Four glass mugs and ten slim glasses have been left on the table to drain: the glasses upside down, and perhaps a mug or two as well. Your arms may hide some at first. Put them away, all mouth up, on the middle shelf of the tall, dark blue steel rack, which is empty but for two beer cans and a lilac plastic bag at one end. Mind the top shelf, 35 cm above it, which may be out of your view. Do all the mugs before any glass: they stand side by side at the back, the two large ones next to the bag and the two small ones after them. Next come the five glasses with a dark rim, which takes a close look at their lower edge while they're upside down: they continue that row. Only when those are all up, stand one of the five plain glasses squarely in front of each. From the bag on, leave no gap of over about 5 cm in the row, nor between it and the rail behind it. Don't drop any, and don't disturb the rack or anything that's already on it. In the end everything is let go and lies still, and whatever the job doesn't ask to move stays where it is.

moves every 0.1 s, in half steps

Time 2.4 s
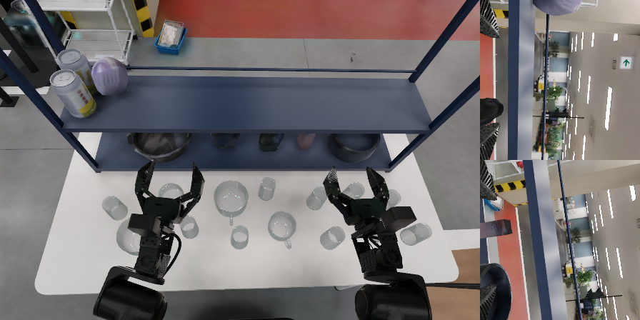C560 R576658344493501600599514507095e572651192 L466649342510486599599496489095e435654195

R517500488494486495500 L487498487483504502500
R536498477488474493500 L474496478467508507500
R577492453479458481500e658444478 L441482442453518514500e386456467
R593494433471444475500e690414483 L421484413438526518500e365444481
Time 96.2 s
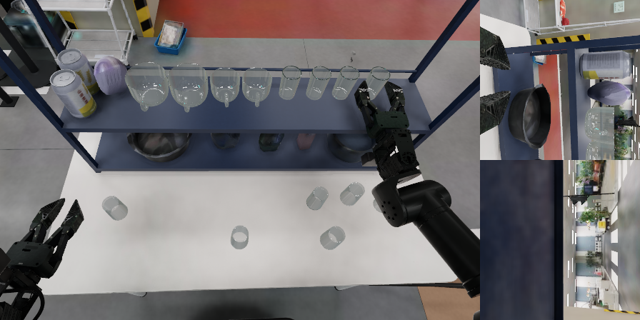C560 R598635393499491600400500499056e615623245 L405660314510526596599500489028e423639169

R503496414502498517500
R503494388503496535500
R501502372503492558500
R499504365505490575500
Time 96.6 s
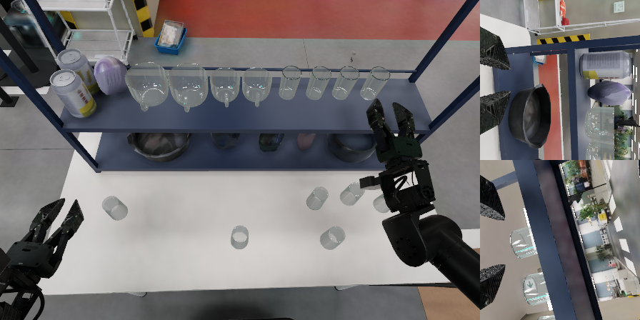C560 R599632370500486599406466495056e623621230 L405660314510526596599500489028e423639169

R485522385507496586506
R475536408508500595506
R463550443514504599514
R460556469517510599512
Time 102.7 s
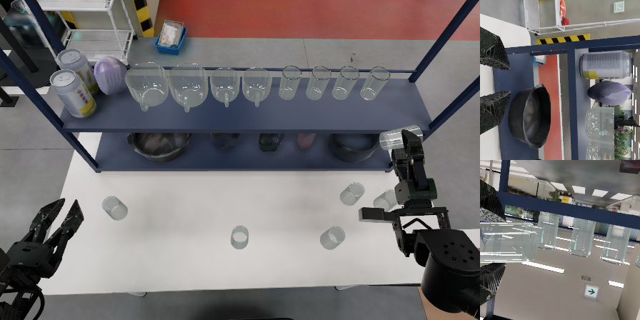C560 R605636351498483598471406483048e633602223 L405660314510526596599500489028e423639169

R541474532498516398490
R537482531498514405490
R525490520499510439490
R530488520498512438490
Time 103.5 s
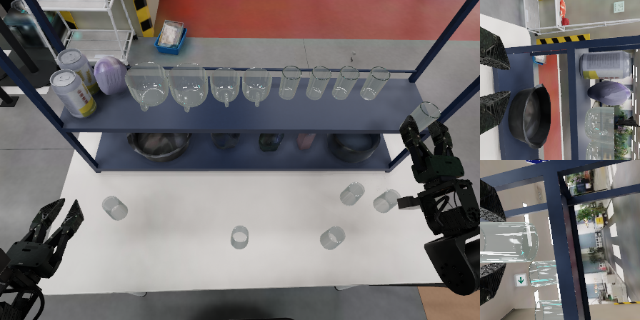C560 R616632361498491600401489497048e634598227 L405660314510526596599500489028e423639169

R516488512500504467490
R508490506501502483490
R505492504
R500494503
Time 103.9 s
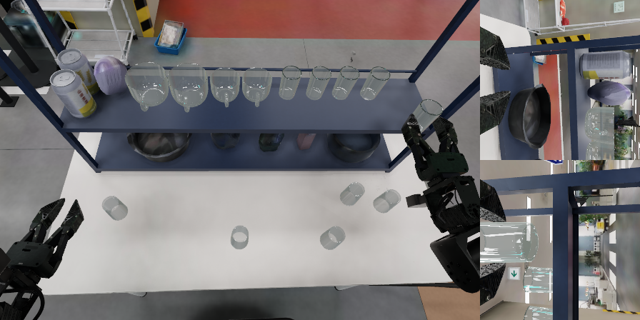C560 R618631362498492600400500498048e634597227 L405660314510526596599500489028e423639169

R499494502
R499494502
R499494502
R497496500
R498496499
hold
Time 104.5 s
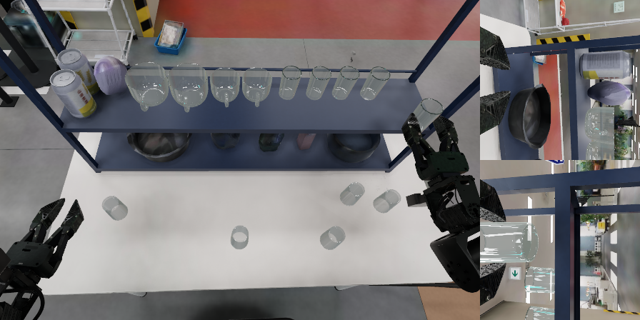C560 R617631362498491600400500498048e634597227 L405660314510526596599500489028e423639169

hold
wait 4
R500504523
R500504543
R498502577
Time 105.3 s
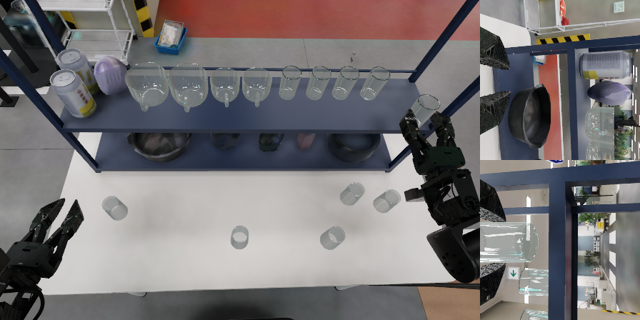C560 R618632368498492600400501498048e632601230 L405660314510526596599500489028e423639169

R498502600
R496498606
R496498603
R498500584
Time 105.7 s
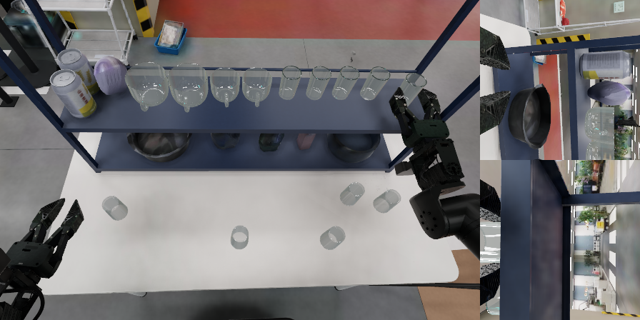C560 R617633388498492600400501498048e623613242 L405660314510526596599500489028e423639169

R497502569
R500510543
R498516522
R497514508
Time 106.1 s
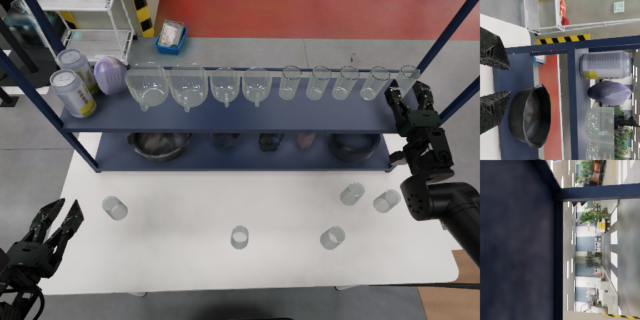C560 R618636395499491600400500499048e617617249 L405660314510526596599500489028e423639169

R495506504
R496498502
hold
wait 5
R500502500499500502514
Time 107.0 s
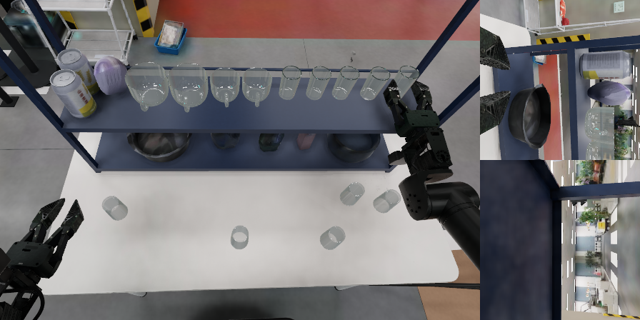C560 R617636396498491600400500498049e617617250 L405660314510526596599500489028e423639169

R500502500499500502509
R500500500500500500506
hold
hold
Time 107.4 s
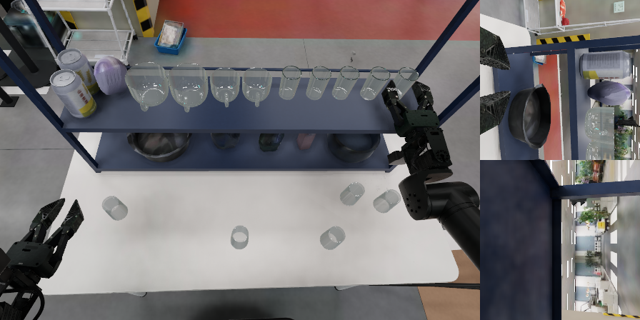C560 R617636396498491600400500498056e618617249 L405660314510526596599500489028e423639169

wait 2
R501498476
R502496451
R503496414506500499500
R501496387512500501500
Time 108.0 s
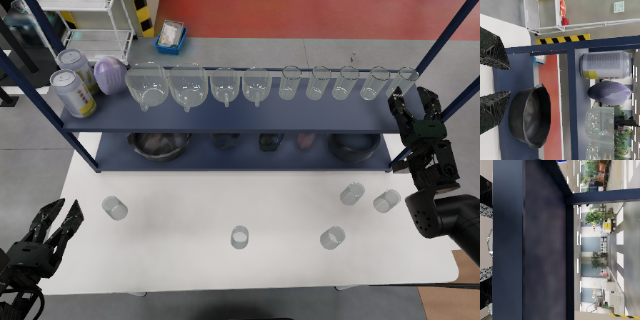C560 R617632384499486599400499499056e623615241 L405660314510526596599500489028e423639169

R498506369516498505500
R495508362521498506500
R463528391511496541512
R434544421500492576512
